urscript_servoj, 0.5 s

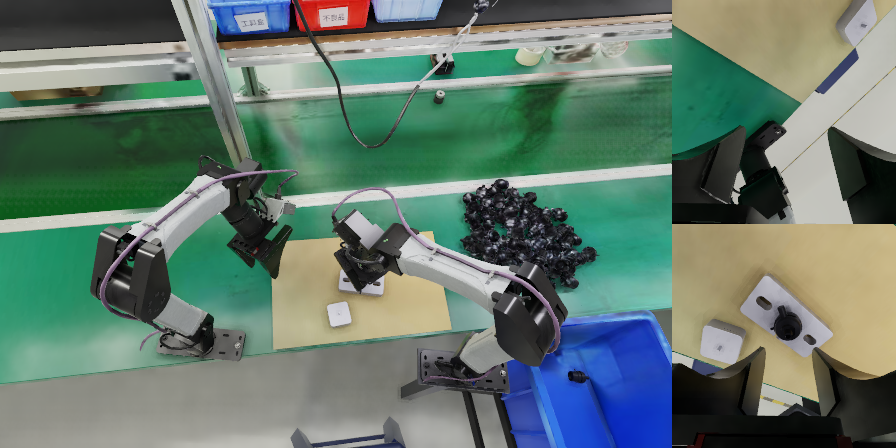R joints 55 90 62 -44 5 14, 180 -61 81, 25 20 -95, 64 -76 1, 49. L joints -18 87 65 -74 29 12, 163 176 125, -23 -43 -87, -43 -76 49, 86. Camera -149 -7 947, 47 3 -88, 10 -100 2
servoj([0.9645, 1.5701, 1.0843, -0.7719, 0.0915, 0.2507]) # right
rq_move(112) # right
servoj([-0.3210, 1.5143, 1.1268, -1.2832, 0.5070, 0.2165]) # left
rq_move(2) # left

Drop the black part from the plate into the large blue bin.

rq_move(113) # right
servoj([-0.3149, 1.4673, 1.1303, -1.3352, 0.4948, 0.2365]) # left
rq_move(0) # left
